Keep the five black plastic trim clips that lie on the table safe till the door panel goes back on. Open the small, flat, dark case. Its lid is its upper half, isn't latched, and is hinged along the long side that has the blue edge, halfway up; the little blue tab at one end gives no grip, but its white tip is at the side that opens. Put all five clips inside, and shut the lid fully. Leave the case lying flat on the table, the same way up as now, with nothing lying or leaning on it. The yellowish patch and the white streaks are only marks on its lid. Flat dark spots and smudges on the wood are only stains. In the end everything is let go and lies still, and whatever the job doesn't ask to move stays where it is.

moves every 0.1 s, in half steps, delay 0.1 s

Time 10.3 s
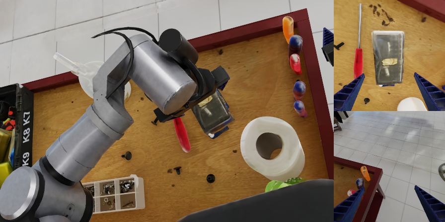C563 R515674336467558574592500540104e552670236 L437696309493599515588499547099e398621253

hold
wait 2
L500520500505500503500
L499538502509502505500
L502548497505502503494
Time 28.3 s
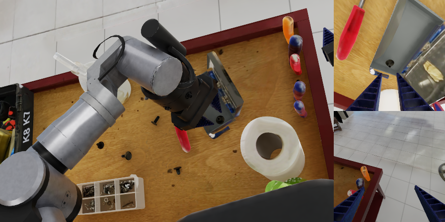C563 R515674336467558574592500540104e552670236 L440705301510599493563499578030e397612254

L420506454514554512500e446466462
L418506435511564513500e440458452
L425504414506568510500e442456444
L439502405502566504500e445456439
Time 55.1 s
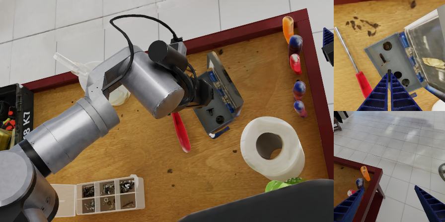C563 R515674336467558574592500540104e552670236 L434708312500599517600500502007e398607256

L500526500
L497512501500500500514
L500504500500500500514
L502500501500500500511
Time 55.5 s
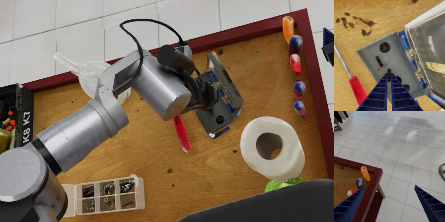C563 R515674336467558574592500540104e552670236 L433711312500599517600500502013e399609256

L502498501
L502484501
L500470500
L510446510500494504520
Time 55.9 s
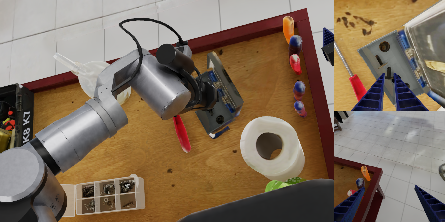C563 R515674336467558574592500540104e552670236 L433710311500599517600500502019e400608257

L521430519500488509520
L534422526500484512511
L533426523501480514500
L535426520501478514500
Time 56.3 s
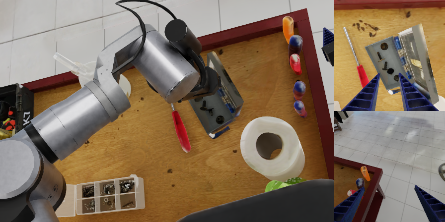C563 R515674336467558574592500540104e552670236 L437696314491598515599507513039e405601260

L535426515501478514500
L521456512501488510500
L508486507
hold
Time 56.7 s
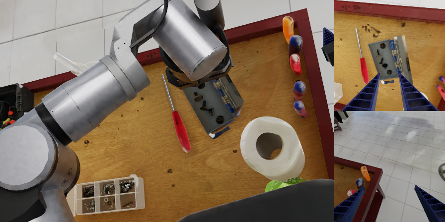C563 R515674336467558574592500540104e552670236 L443685317481597514596515524039e414596264

hold
hold
L502502504501496503500e510502503
L514506512502488508500e536510514
L526508519504482514500e564518520
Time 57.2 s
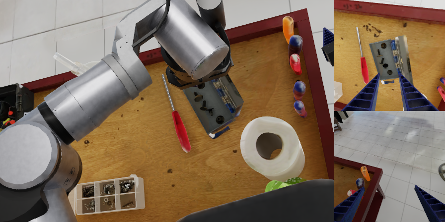C563 R515674336467558574592500540104e552670236 L443686317479597513595517527039e417596265

L535508520504478516500e580522520
L532506516505478515500e577522514
L522502510504484509500e553514507
L506500506501494505500e522506501
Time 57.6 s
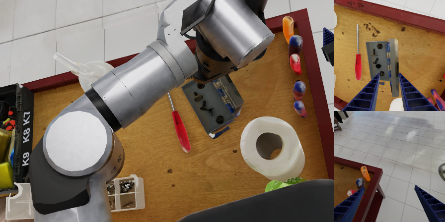C563 R515674336467558574592500540104e552670236 L450687320467594512587525542039e430600268

hold
hold
hold
hold
L494520499500498500519
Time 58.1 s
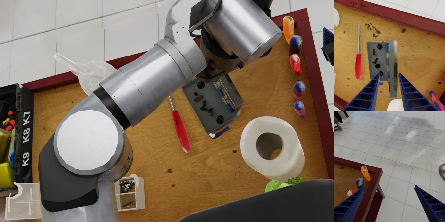C563 R515674336467558574592500540104e552670236 L450687320466593512587526543039e432601268

L490542497500498500519
L491544492500498500510
L492534493
L497518498500500500460
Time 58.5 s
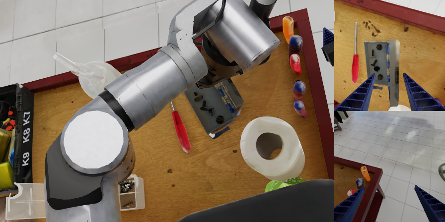C563 R515674336467558574592500540104e552670236 L448694320466593512586526544057e432604268

L498508499500500500460
L502502501501500498466
L500500500501500498485
L500500500500500500495
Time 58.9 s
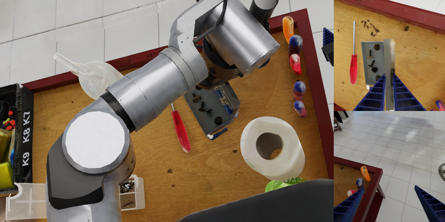C563 R515674336467558574592500540104e552670236 L448695320466593512586526544015e432605268

L500500500500500500495
L500500500500500500495
L493498496506500485504
L486494492514500471500
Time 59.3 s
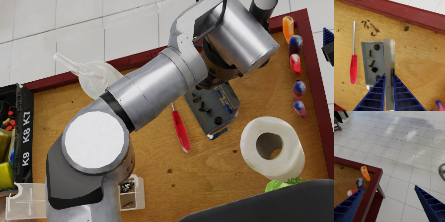C563 R515674336467558574592500540104e552670236 L448695320470594514587521544015e426604267

L482496487517502466500
L488498484515504465500
L487500483515502465500
L486500485515500465500
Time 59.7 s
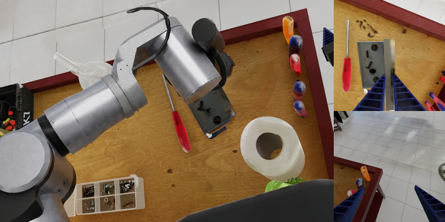C563 R515674336467558574592500540104e552670236 L443694318494596526589493545015e404601259

L487504483515500465500
L486504485517502466500
L484506484517502466500
L484508484515500465500
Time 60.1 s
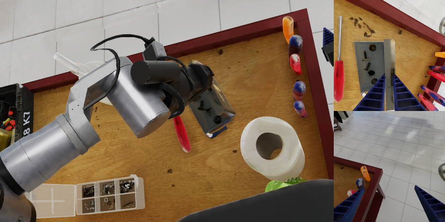C563 R515674336467558574592500540104e552670236 L440694316519590539584465542015e388602248

L465524476500498496537
L449538469486498524537
L468526479483502534526
L480518491483500534507
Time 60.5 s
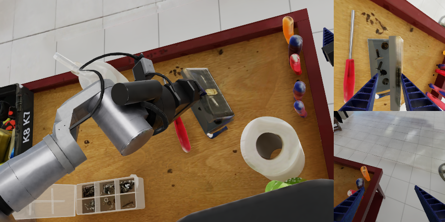C563 R515674336467558574592500540104e552670236 L432700311511593534586474544051e386603245

L488510498483502534500
L481506496482500536500
L482510495490500522500
L484516496497500510500
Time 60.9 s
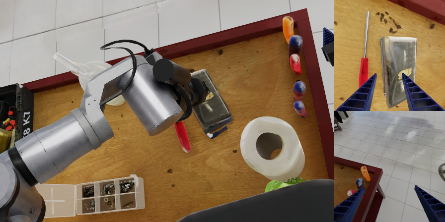C563 R515674336467558574592500540104e552670236 L430702310491597524590498544051e394603253

L485516494
L495512497
L497510498
L497510498
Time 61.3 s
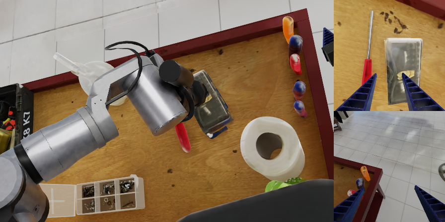C563 R515674336467558574592500540104e552670236 L428704310488597523589500545051e395604254

L497508498
L497506498
L499504497
L499504497
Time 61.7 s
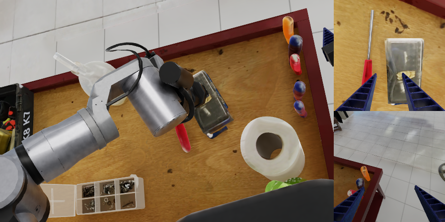C563 R515674336467558574592500540104e552670236 L427705309488597523589500545051e395604253

L499496497500500500505
L499488497498500499505
L501458487500500500524
L501432478502500501522
L508430461500500500523
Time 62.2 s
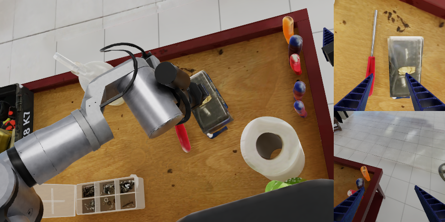C563 R515674336467558574592500540104e552670236 L427700307488597523589500545070e393601252

L508438449500500500513
L508442445500502500518
L509442443500502500512
L507464467500502500506
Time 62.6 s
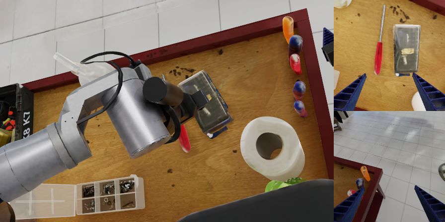C563 R515674336467558574592500540104e552670236 L428687297488597522589500546096e388593247

L505488491
hold
hold
hold
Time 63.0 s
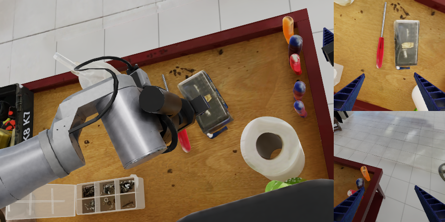C563 R515674336467558574592500540104e552670236 L429684294488597523589500545099e387590245

hold
hold
hold
hold
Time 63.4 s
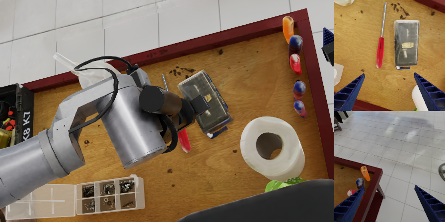C563 R515674336467558574592500540104e552670236 L429684294488597523589500545099e387590245

hold
hold
hold
hold
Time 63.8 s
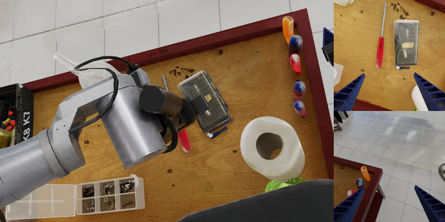C563 R515674336467558574592500540104e552670236 L429684294488597523589500545099e387590245

hold
hold
hold
hold
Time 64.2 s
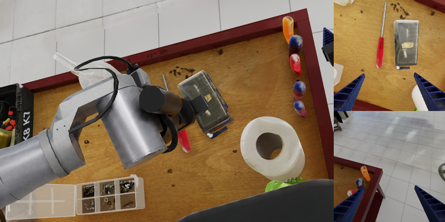C563 R515674336467558574592500540104e552670236 L429684294488597523589500545099e387590245

done
